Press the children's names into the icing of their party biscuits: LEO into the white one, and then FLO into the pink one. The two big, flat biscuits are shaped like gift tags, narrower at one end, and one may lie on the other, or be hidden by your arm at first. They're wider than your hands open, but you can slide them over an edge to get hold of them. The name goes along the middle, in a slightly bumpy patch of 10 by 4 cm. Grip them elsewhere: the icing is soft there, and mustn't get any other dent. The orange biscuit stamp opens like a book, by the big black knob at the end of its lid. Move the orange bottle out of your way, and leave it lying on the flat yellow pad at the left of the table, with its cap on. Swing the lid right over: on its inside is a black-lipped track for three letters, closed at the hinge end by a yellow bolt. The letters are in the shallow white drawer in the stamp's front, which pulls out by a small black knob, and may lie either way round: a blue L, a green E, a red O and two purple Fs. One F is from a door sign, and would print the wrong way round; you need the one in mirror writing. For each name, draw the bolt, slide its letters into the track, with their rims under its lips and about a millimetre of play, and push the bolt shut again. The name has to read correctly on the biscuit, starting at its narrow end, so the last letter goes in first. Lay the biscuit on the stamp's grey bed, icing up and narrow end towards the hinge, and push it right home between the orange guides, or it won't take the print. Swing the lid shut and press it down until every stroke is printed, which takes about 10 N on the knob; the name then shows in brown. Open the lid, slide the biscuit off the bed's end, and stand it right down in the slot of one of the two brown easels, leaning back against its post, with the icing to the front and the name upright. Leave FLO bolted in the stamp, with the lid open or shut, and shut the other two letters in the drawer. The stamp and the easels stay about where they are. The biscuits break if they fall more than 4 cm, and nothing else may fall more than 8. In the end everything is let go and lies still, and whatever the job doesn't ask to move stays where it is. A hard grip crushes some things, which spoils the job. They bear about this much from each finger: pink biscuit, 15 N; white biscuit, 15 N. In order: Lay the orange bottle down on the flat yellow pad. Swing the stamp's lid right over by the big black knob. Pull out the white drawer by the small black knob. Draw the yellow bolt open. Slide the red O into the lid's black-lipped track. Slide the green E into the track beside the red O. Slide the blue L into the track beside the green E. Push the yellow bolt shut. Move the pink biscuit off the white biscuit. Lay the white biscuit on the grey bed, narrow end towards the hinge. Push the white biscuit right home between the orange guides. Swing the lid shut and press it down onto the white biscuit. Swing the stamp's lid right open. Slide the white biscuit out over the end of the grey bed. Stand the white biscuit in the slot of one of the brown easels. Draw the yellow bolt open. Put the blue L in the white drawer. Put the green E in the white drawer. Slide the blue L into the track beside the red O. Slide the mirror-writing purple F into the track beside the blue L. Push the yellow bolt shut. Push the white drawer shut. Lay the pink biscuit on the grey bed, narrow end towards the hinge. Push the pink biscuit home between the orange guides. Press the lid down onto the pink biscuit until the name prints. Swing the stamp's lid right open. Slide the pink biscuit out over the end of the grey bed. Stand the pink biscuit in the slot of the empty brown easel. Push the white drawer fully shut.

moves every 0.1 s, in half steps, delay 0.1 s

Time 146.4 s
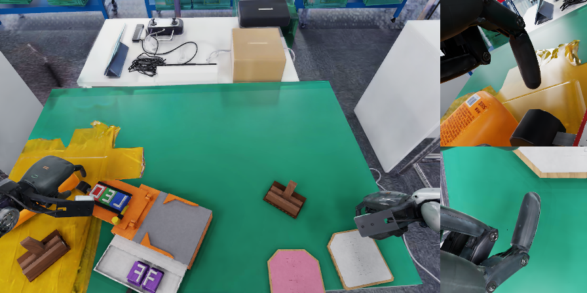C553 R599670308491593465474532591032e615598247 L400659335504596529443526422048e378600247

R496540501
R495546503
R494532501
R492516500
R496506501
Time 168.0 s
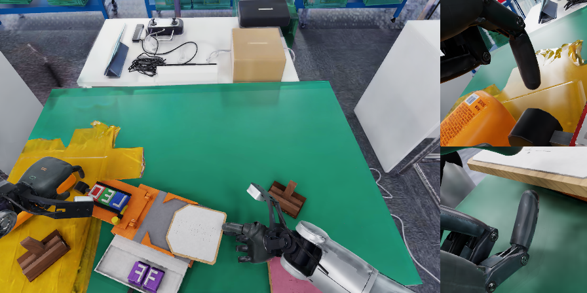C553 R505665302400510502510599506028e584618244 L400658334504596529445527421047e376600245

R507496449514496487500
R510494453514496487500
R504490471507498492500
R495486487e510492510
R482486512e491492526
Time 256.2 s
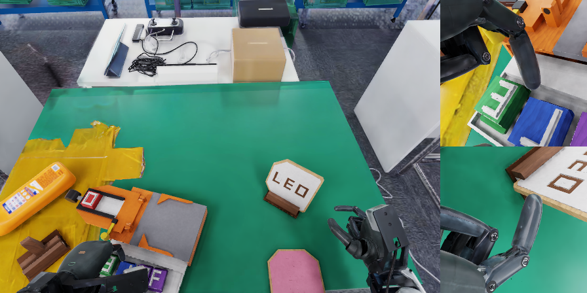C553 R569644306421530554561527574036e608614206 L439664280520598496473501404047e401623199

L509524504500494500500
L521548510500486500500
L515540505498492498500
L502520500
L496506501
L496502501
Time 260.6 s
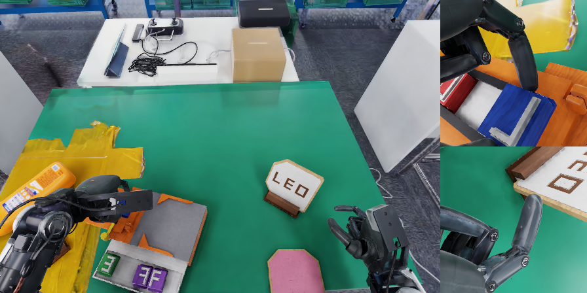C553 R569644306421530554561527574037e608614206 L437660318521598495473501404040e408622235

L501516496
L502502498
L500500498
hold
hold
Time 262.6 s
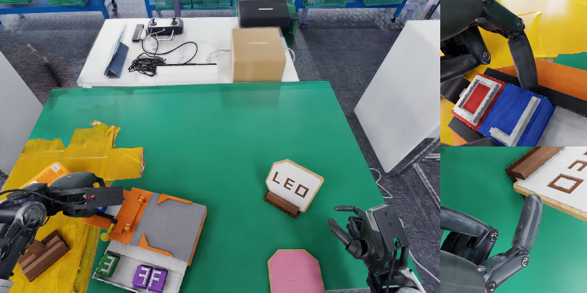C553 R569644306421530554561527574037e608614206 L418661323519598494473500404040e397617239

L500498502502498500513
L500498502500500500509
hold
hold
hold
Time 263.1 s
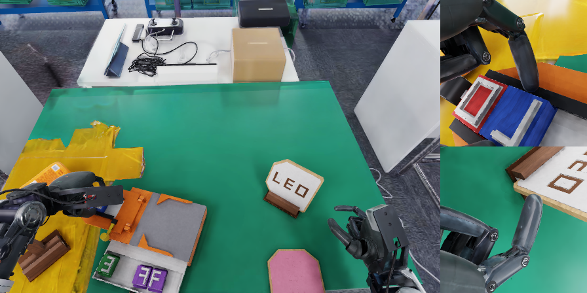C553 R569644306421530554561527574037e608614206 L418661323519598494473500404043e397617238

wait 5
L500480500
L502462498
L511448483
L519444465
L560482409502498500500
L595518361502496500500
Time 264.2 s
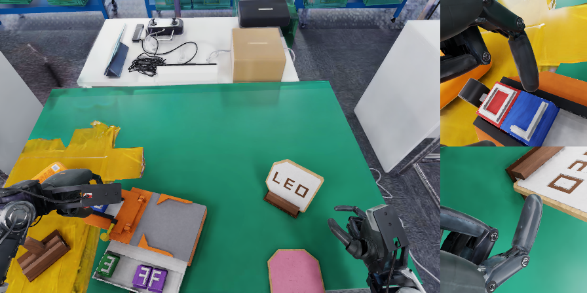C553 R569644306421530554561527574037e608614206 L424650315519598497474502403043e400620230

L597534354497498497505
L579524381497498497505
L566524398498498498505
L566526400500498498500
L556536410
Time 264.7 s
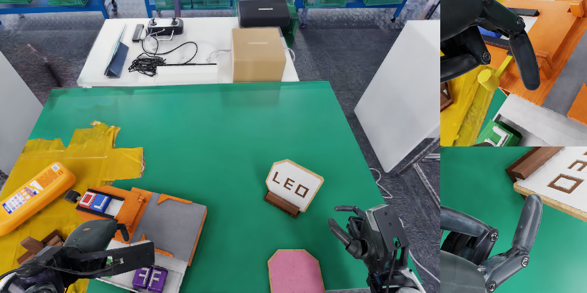C553 R569644306421530554561527574037e608614206 L445657285520598497476502403046e411625204

L550544420
L530540450e527492453
L515532474e525496474
L499512496
L491500506
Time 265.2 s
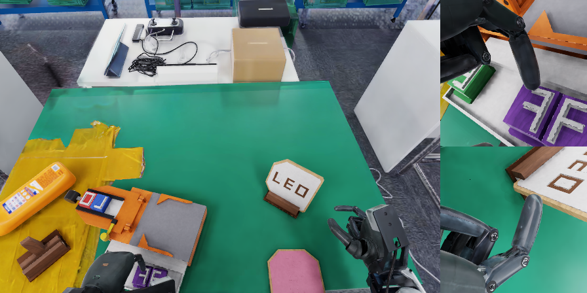C553 R569644306421530554561527574037e608614206 L452665274521598496476501403046e415624192

L491496508
L495496505
hold
hold
hold
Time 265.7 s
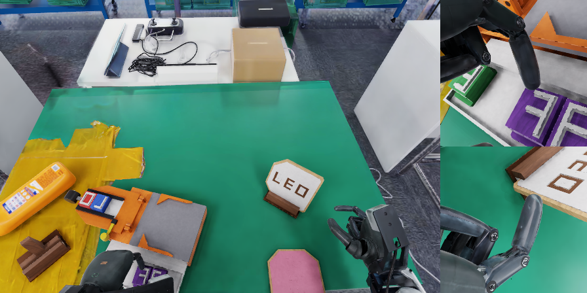C553 R569644306421530554561527574037e608614206 L452664275521598496476501403046e416624193

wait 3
L502520518498492500500
L504540538498486500500
L505536523500492500500
L500524502
L501514494
L500508492
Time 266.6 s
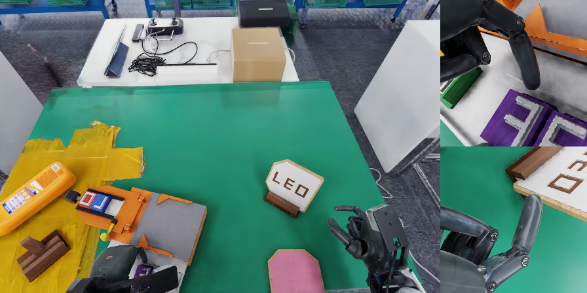C553 R569644306421530554561527574037e608614206 L452671280521598497482501402046e418625196

L501502496
hold
hold
hold
L502500498500500500460
L500500498500500500460
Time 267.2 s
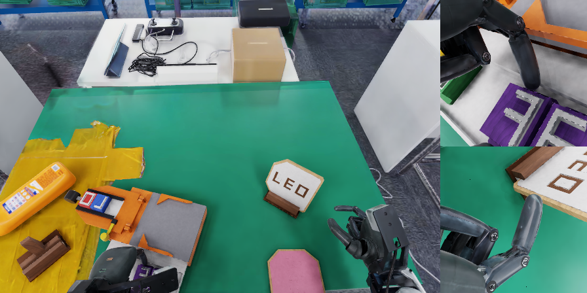C553 R569644306421530554561527574037e608614206 L452671279521598497482501402040e418625196

L500500500500500500464
L500498500500500500464
L500498500500500500465
hold
hold
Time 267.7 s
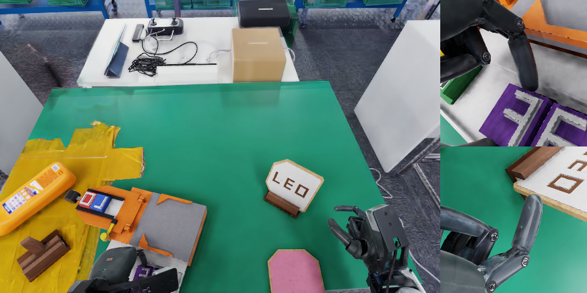C553 R569644306421530554561527574037e608614206 L452671279521598497482501402040e418625196

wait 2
L500480500
L500460500
L497430513
L493410524
L476402571504502499490
L460408607504506499490e512512620
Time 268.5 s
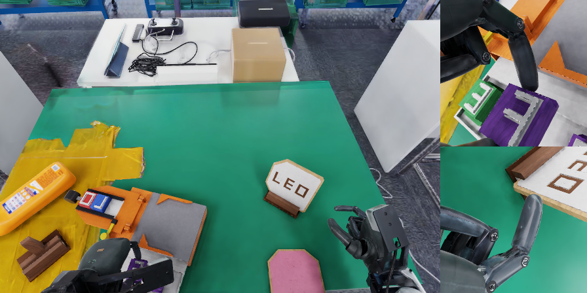C553 R569644306421530554561527574037e608614206 L450654284520598494480498402040e418625203

L449446634506506499490
L452488637503506497490
L449520622500506502490
L454530610502506502490
L472532568
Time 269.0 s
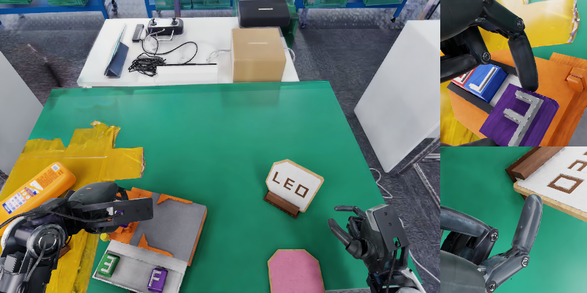C553 R569644306421530554561527574037e608614206 L438652315521598495473501404040e414624229

L485524534
L499512504
L502498489
L504498489
L503500497
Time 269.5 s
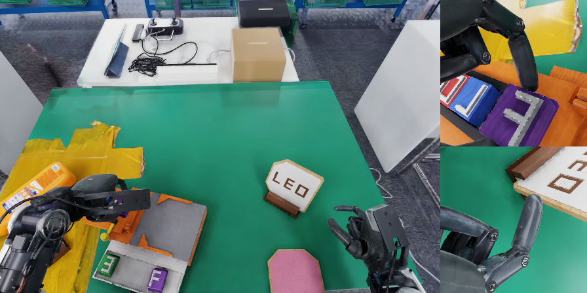C553 R569644306421530554561527574037e608614206 L436654317520598495473501404040e411622234

L502500502
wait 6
L500528500
L502556502
L501544496
L497518495
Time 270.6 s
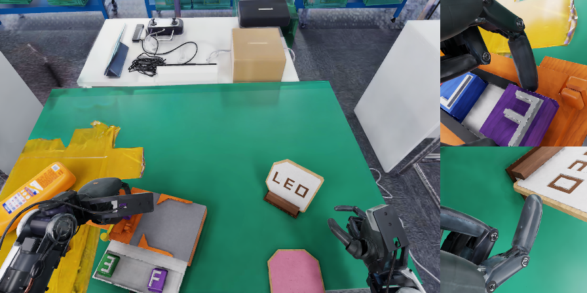C553 R569644306421530554561527574037e608614206 L437661318521598495473501404040e411622234

L495502497
L497500497
hold
hold
L480500502
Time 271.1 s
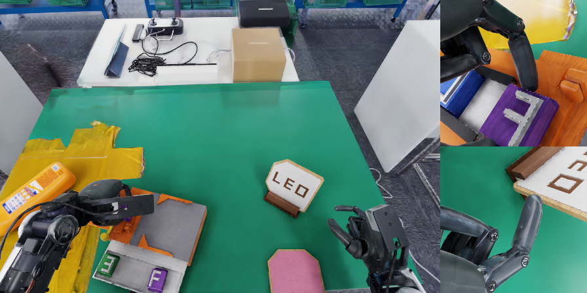C553 R569644306421530554561527574037e608614206 L437661318521598496473501404040e410622234

L465500508
L455498512
L458498513
L463500510
L469498509
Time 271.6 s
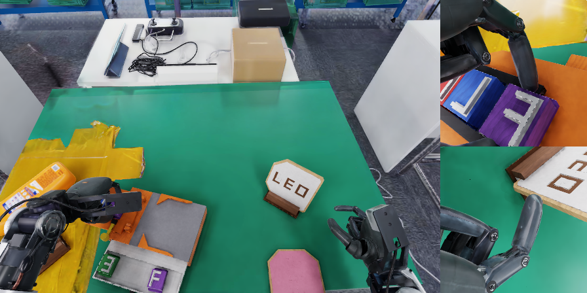C553 R569644306421530554561527574037e608614206 L428661320520598495473501404040e406621235

L483498506
L487498505
L497498503
L498498500
hold
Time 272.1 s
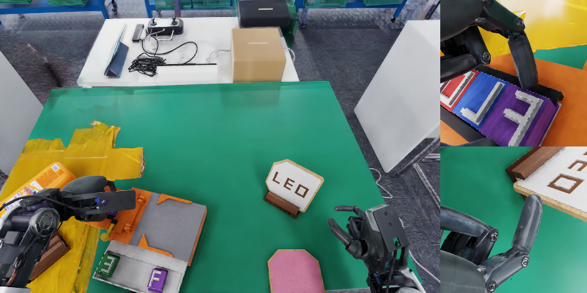C553 R569644306421530554561527574037e608614206 L426661320520598495473501404040e404620236

hold
L498498502500498502514
L498498502500498502513
L498498502502500500509
hold
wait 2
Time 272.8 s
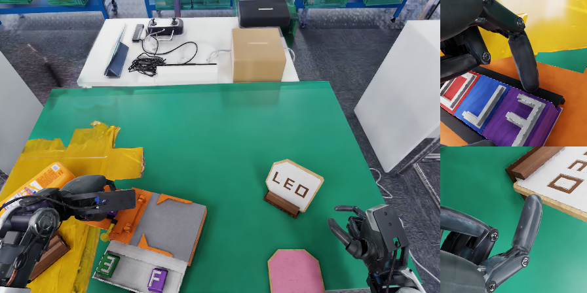C553 R569644306421530554561527574037e608614206 L426661321520598496473501404043e404620235

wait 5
L500482498
L501464496
L498460490505510505500
L498466480510520508500
L497490466527556519496
L497512456543588530500
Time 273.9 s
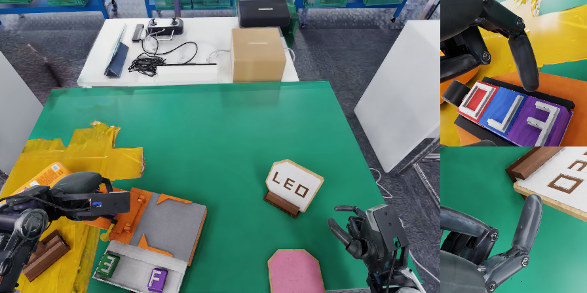C553 R569644306421530554561527574037e608614206 L426652318514599504454510412043e397618233

L489524447536580533500
L491518451528564527500
L495512456527560521493
L494512454527560521493e438454495
L495510456525556521494e441452503
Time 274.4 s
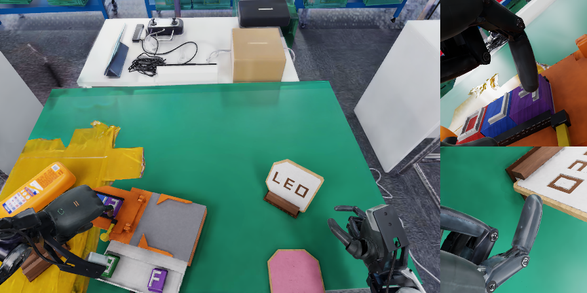C553 R569644306421530554561527574037e608614206 L425657305502595531408514462036e378611227

L492508461525554521500
L496504474517538515500
L496504482510522508500
L501500494505510503500e479474517
L502500500498500500500e480472523
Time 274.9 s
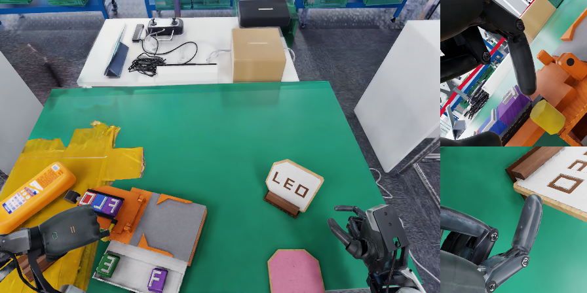C553 R569644306421530554561527574037e608614206 L424658299503590543401507492032e370604227

L499498504
hold
hold
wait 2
L517518504
L535538509
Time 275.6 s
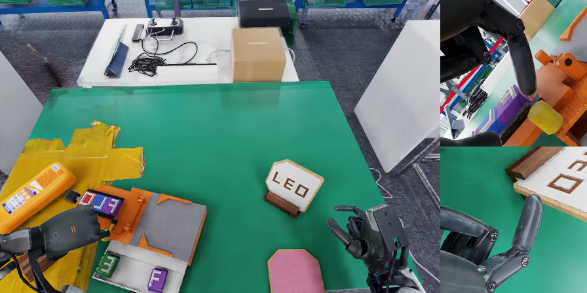C553 R569644306421530554561527574037e608614206 L424659300501591542401506491032e369601230

L528532504
L504516499e496488517
L494504499e485476517
L494498501
L500496502
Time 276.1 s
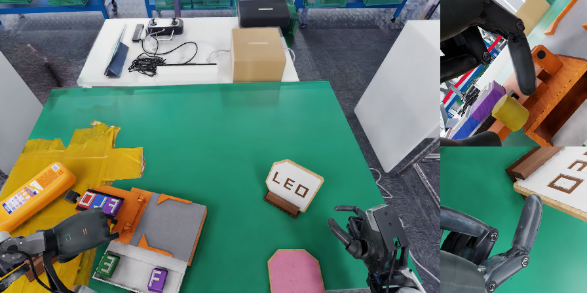C553 R569644306421530554561527574037e608614206 L427664300502591542401506491032e371602233

hold
L502498500502500500470
L502500500502500500470
L500500498500500500487
L500500498500500500487
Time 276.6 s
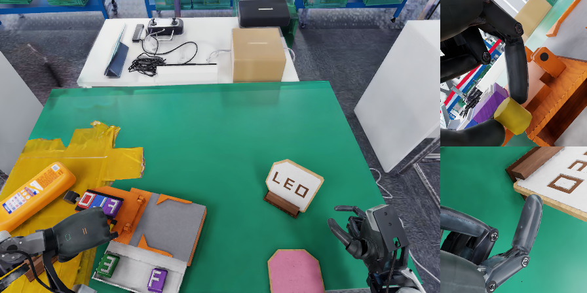C553 R569644306421530554561527574037e608614206 L427663300502590543401506491016e371602234

L500500498500500500487
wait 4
L507500521
L512500545
L511500543
L508500527e509490533
L505500515e500484527
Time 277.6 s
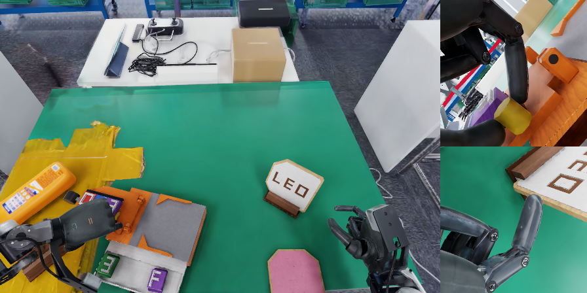C553 R569644306421530554561527574037e608614206 L429663307502590543401507491016e374602238

L502500508
hold
L500500500
hold
Le497492507
L500500500500500500518e497492507
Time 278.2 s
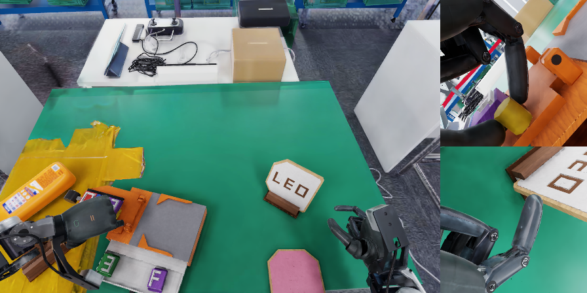C553 R569644306421530554561527574037e608614206 L429663308502590543401507491016e373600241

L500500500500500500518
L500500500500500500510
hold
hold
hold
hold
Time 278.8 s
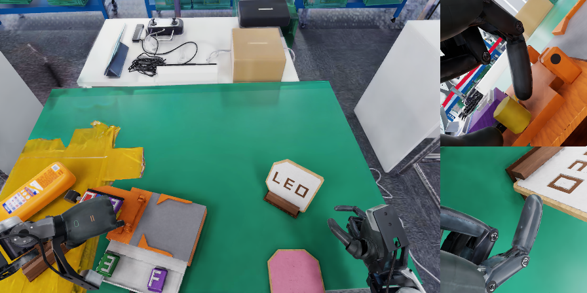C553 R569644306421530554561527574037e608614206 L429663308502590543401506491025e373599241

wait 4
L500482500
L502464498
L506458480
L510460463
L529512398492494491500
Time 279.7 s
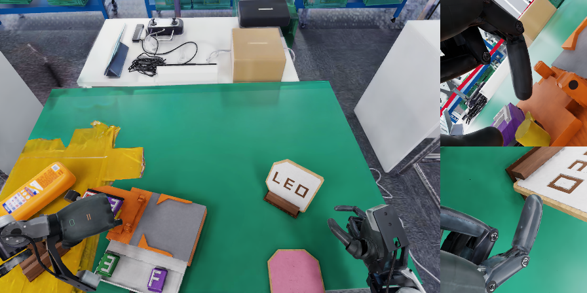C553 R569644306421530554561527574037e608614206 L430656304502590543401506491025e370598237

L544562343486488485500
L543572337483492487500
L535548368488494490500
L529530398492494493500
L527528406492496493500
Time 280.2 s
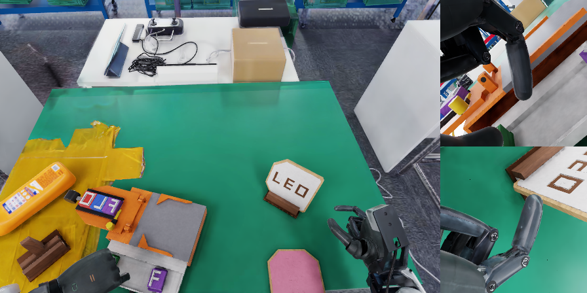C553 R569644306421530554561527574037e608614206 L440668271508593536403515481025e367600224

L517518439495498497500
L511510465
L503500495
L499498506
L500496508
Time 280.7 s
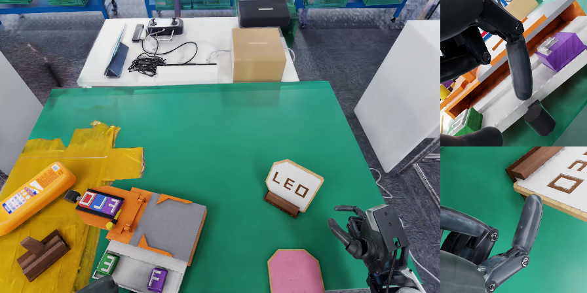C553 R569644306421530554561527574037e608614206 L442670264509594534403516480025e367602220

L499498504
hold
hold
L515522505
L531544510
L521534504
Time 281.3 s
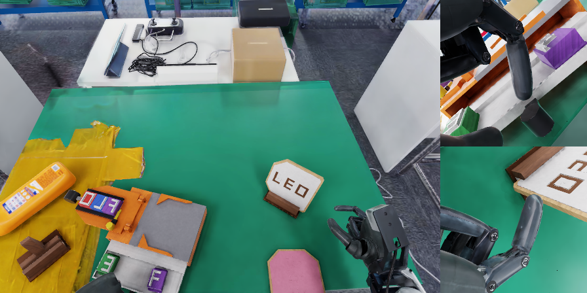C553 R569644306421530554561527574037e608614206 L445674265509594534403516480026e369604221

L500518498
L493506497
L499500496
hold
hold
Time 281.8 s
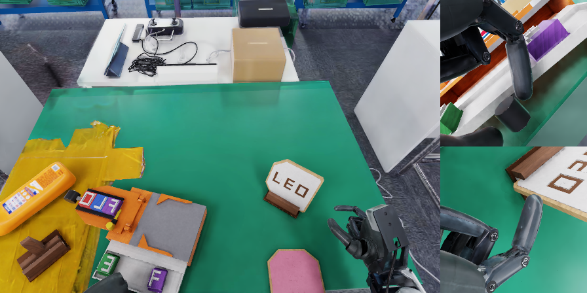C553 R569644306421530554561527574037e608614206 L445676265509594534403517480026e371606221

L500500498500502500472
L500500498500502500472
L500500498500500500487
L500500498500500500487
L500500500500500500487
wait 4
L505500522
L512500545
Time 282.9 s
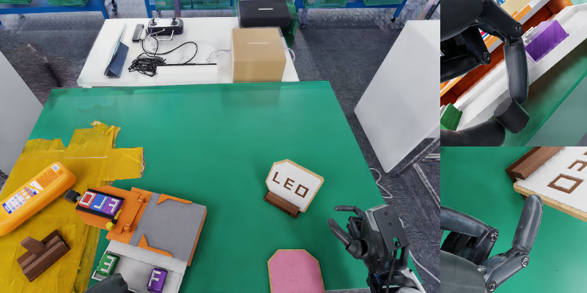C553 R569644306421530554561527574037e608614206 L445676266509594534403517480017e372607223

L520500571
L523500585
L521500579
L519500568
L512500546
